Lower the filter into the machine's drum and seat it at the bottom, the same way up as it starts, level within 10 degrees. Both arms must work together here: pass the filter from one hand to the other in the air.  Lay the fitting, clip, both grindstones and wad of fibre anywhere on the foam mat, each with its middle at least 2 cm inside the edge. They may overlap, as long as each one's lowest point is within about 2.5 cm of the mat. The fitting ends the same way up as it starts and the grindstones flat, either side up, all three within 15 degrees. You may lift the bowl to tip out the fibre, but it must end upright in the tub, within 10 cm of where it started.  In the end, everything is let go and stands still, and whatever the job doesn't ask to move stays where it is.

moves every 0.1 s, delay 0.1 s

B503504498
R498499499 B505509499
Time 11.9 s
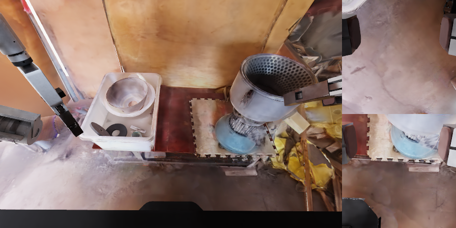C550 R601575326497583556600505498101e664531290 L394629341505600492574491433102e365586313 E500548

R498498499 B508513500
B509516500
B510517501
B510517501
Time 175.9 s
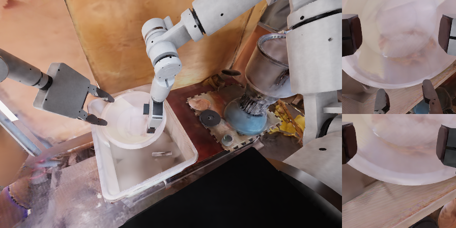C548 R479646366480591536502464593101e563495343 L427626368522588541523454586101e373580265 E471548

R535513437488496488500e497512510
R526507453491497492500e498509507
R515503474495498495500e499505504
R505501491e499502501
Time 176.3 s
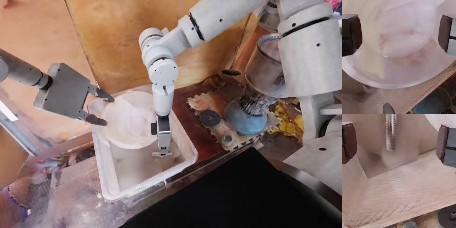C548 R493651341495598520492479598101e562499347 L427626368522588541523454586101e373580265 E471548

hold
hold
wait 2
R499506501500500500460
R499511502500500500460
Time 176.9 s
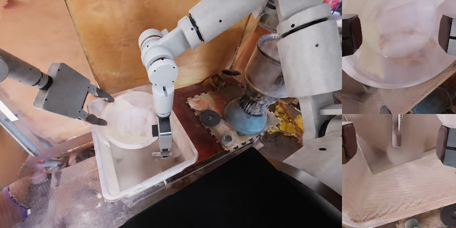C548 R494652340496598519491481598081e562500347 L427626368522588541523454586101e373580265 E471548

R499513503500500500488
R499514503500500500491
R500514503e496514509
R500514503e497515510
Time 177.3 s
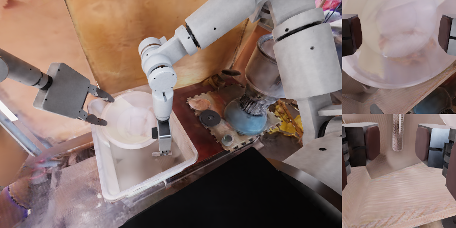C548 R493657341496598519491480598051e560503349 L427626368522588541523454586101e373580265 E471548

R499514501
R500508501
R500508502
R499512503
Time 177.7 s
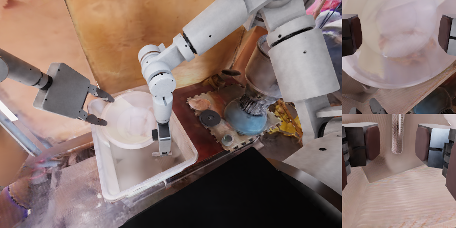C548 R493662342495598519491481598051e558507351 L427626368522588541523454586101e373580265 E471548

R500514502e497513507
R500514502e497513507
R500514502
R500514503
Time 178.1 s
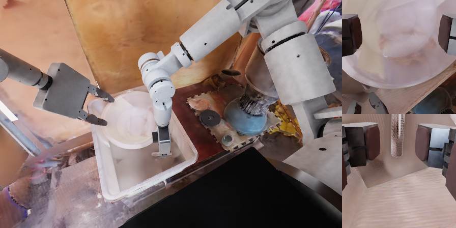C548 R492668343495598519490481598051e556511353 L427626368522588541523454586101e373580265 E471548

R500514502
R500514502
R501514502
R501514502
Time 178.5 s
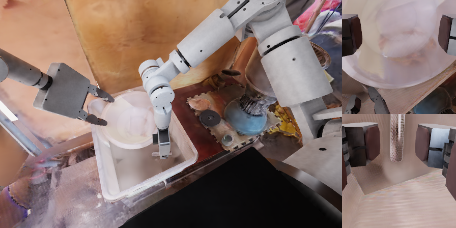C548 R492674344495598519491481598051e554515354 L427626368522588541523454586101e373580265 E471548

R500514503
R500513503
R500513502
R500514502e491501496
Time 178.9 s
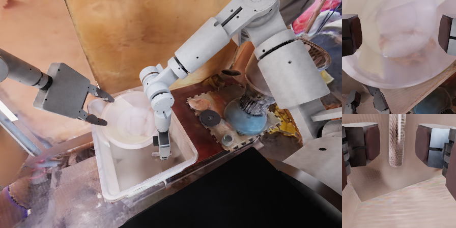C548 R492679345495598519491481598051e552518355 L427626368522588541523454586101e373580265 E471548

R500514503e490500495
R500513504
R500513503
R500510502
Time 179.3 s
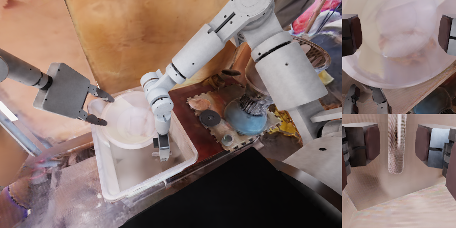C548 R491685346495598519491481598051e549519354 L427626368522588541523454586101e373580265 E471548

R500508500500499500493
R500508500500499500493e492497493
R501506501500500500492e492495492
R501503502501501500492
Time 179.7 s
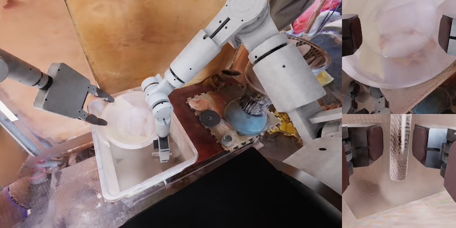C548 R491689346495598518490481598039e546521353 L427626368522588541523454586101e373580265 E471548

R500502500500500500487
R500502501500500500488
hold
hold
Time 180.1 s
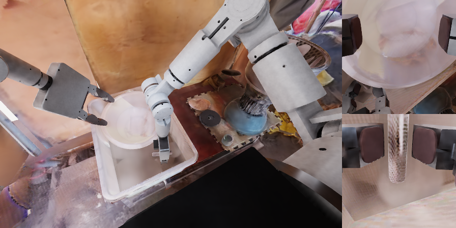C548 R491690347495598519490481598023e545520352 L427626368522588541523454586101e373580265 E471548

R501500496498500499500
R501500493496500499500
R501500493495500500500
R501501495496500500500e504497502
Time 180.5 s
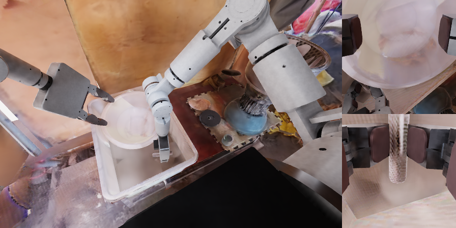C548 R492690345496599516490484598023e547521353 L427626368522588541523454586101e373580265 E471548

R500501496497500500500e500496498
R501500497497500500500
R501501495
R500501496498501499500
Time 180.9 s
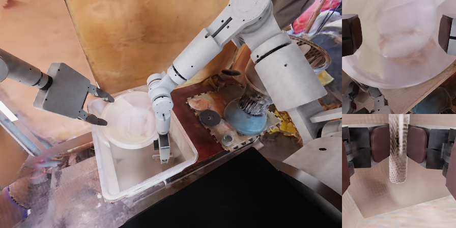C548 R492690343496599511489489599023e549521355 L427626368522588541523454586101e373580265 E471548

R501501496497500499500
R500501497
R500500499499500500516e499495497
R501500499499500500516e498494496
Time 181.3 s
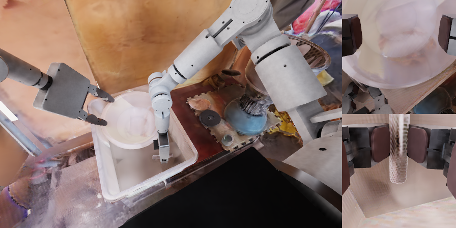C548 R491690342496600508490492599028e550523356 L427626368522588541523454586101e373580265 E471548

hold
hold
hold
hold
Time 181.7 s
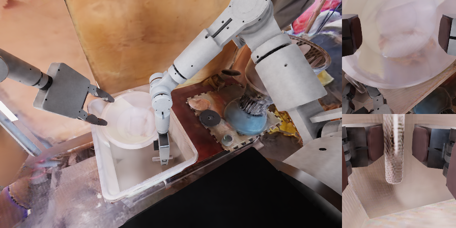C548 R492691342496600507490493599039e550522356 L427626368522588541523454586101e373580265 E471548

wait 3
R498500500
R497500500
R497500500
R498501500
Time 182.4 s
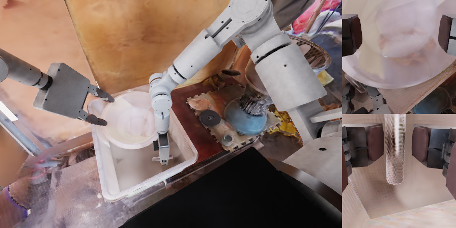C548 R491691341497600507490493599038e549522355 L427626368522588541523454586101e373580265 E471548

R498501500e494495494
R498500500e493494493
hold
R500501500
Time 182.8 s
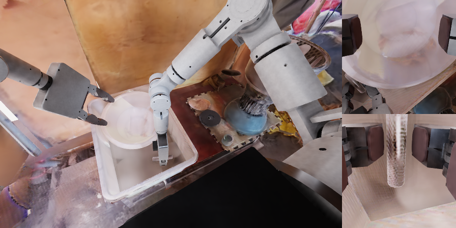C548 R491691341497600506490493599038e548521354 L427626368522588541523454586101e373580265 E471548

R500501500500500500484
R500501500500500500484
hold
Re497497497
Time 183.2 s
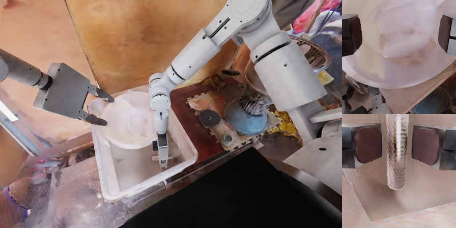C548 R491691341497600507490493599022e547521354 L427626368522588541523454586101e373580265 E471548

Re497497497
hold
R500502500
R500502500
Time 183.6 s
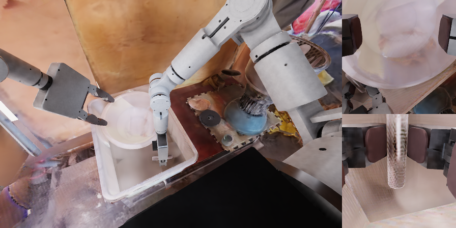C548 R490691341496600507490493599023e547520353 L427626368522588541523454586101e373580265 E471548

R500502500
R500502500
R500502500
R500502500
Re495496495
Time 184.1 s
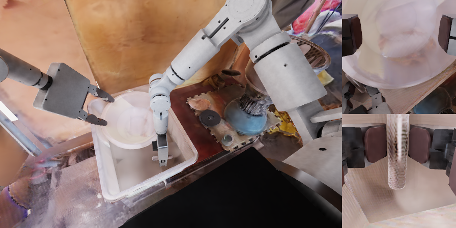C548 R490692341496600507489493599022e546520353 L427626368522588541523454586101e373580265 E471548

Re496496495
hold
hold
hold
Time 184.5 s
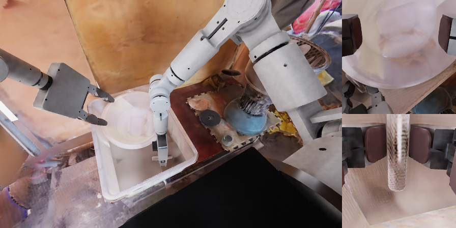C548 R490692341496600507490493599023e545520352 L427626368522588541523454586101e373580265 E471548

hold
R500494500
R500488500
R500490500
R500490499
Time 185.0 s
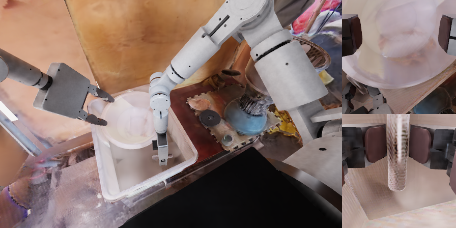C548 R490690342497600507490493599023e546518352 L427626368522588541523454586101e373580265 E471548

R500487499
R500486499
R500486499
R500486499
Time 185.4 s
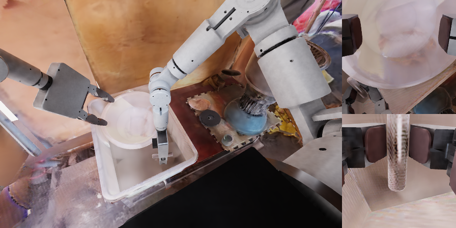C548 R491685341497600507490493599023e549515351 L427626368522588541523454586101e373580265 E471548

R499486499
R499489500
R500489500
R501487499
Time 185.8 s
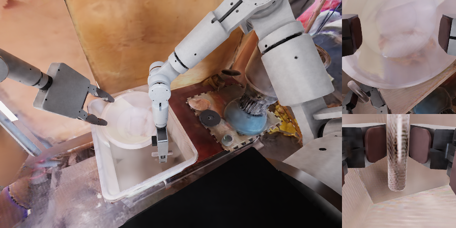C548 R491679341497600507490493599023e551512351 L427626368522588541523454586101e373580265 E471548

R500486499
R499486499
R499486499
R500486499e509498503
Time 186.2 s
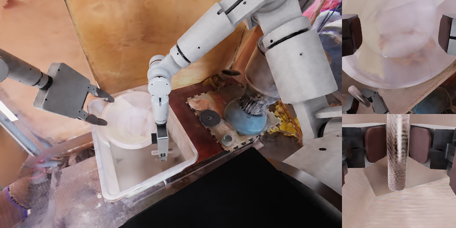C548 R491673340497600507490493599023e554509350 L427626368522588541523454586101e373580265 E471548

R500489500e508500504
R499489499
R500487499
R499486499
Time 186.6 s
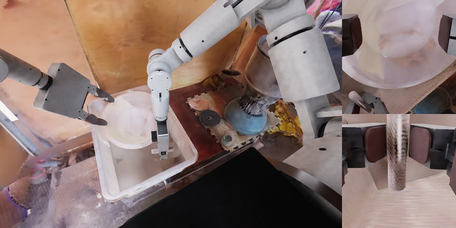C548 R492668340497600507490493599023e557507351 L427626368522588541523454586101e373580265 E471548

R500486499
R500486499e508499503
R500486499e508500504
R499490498
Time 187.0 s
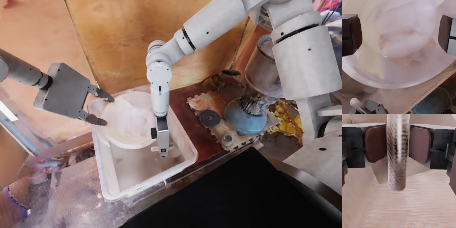C548 R492662339497600507489493599023e560505351 L427626368522588541523454586101e373580265 E471548

R499489499
R500487499
R500486500
R499486499
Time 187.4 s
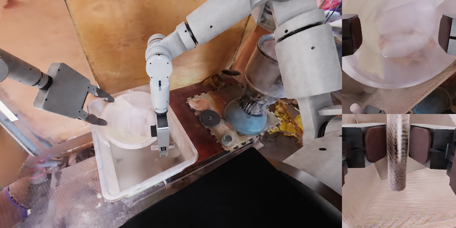C548 R492657339497600507489493599023e563503351 L427626368522588541523454586101e373580265 E471548

R499486499e507500503
R500486499e508501504
R498488499
R499495500
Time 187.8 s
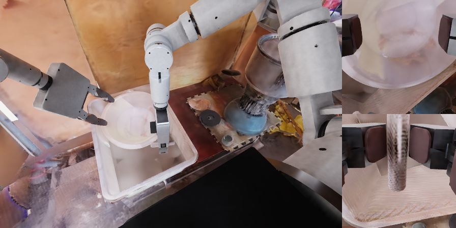C548 R492651339497600507489493599023e565502351 L427626368522588541523454586101e373580265 E471548

hold
hold
hold
R504497505e505500502
R516491522502502500500e521502509
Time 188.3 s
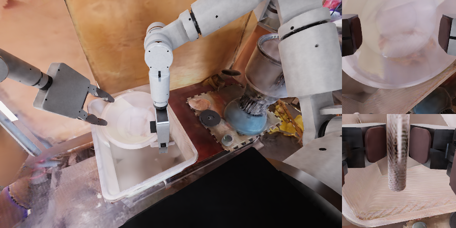C548 R492650339497600507489493599023e568502352 L427626368522588541523454586101e373580265 E471548

R532483542504504500500e541506517
R547480556504505499500e558511520
R558479564504507499500e569517520
R568481566505509499500e575522516
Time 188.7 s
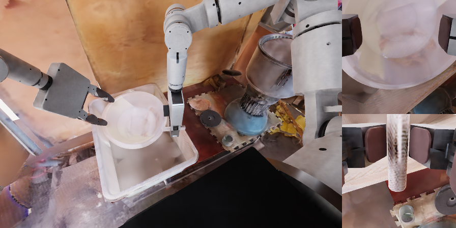C548 R509643359499599513495487599023e586506357 L427626368522588541523454586101e373580265 E471548

R572485560505510499500e574525509
R568490549504510498500e564526504
R556494536503508499500e550523500
R534498519502505500500e531515498
